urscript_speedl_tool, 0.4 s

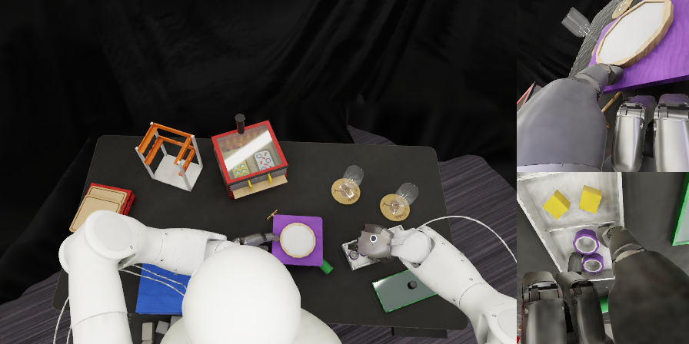R 312 1150 319, 8 99 13, 81 2 -58, 31, tips -49 -78 199, -47 -117 197, -28 -76 99, -8 -78 93, 10 -84 81. L 49 1087 342, 97 7 22, -7 100 -1, 4, tips -37 93 193, -37 104 193, -19 77 101, 2 79 94, 20 86 84. Camera 1165, -1 89 46, 100 1 0

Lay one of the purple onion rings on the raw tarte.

speedl(in_tool([0.002, 0.000, -0.016, 0.00, 0.00, 0.00]), a=5) # right
rq_move(255) # right
set_thumb([0.005, -0.011, -0.004]) # right
set_index([0.003, 0.009, -0.003]) # right
set_middle([0.000, 0.000, 0.000]) # right
set_ring([0.000, 0.000, 0.000]) # right
set_little([0.000, 0.000, 0.000]) # right
speedl(in_tool([0.000, 0.000, 0.000, 0.00, 0.00, 0.00]), a=5) # left
rq_move(255) # left
set_thumb([0.000, 0.000, 0.000]) # left
set_index([0.000, 0.000, 0.000]) # left
set_middle([0.000, 0.000, 0.000]) # left
set_ring([0.000, 0.000, 0.000]) # left
set_little([0.000, 0.000, 0.000]) # left
